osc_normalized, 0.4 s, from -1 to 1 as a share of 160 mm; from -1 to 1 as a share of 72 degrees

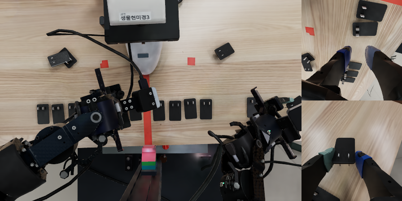R 168 -329 54, 39 -74 -55, -89 -47 -1, 29. L 178 72 76, 10 2 -100, -97 -24 -10, 21. Camera 154 -29 714, 6 3 -100, -2 -100 -3

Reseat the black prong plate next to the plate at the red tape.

[-0.132, 0.168, 0.036, 0.269, 0.194, 0.239, 0.52, 0.022, 0.002, -0.280, 0.007, 0.000, 0.014, 0.58]
